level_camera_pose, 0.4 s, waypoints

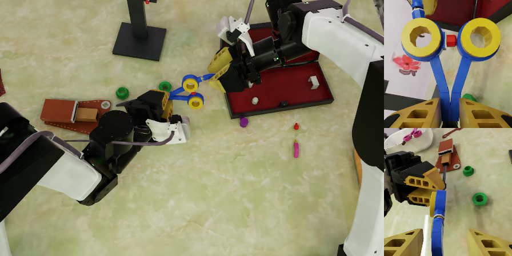R 67 582 393, -87 47 -14, 2 32 95, 39. L -33 630 361, 51 22 83, 27 88 -39, 16. Camera 707, 3 91 42, 100 -4 0
R517646348413547486502532595039 L492657340551522583527588461016

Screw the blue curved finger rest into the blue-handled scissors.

R516643347412545486501531595040 L492657340551522583527588461000
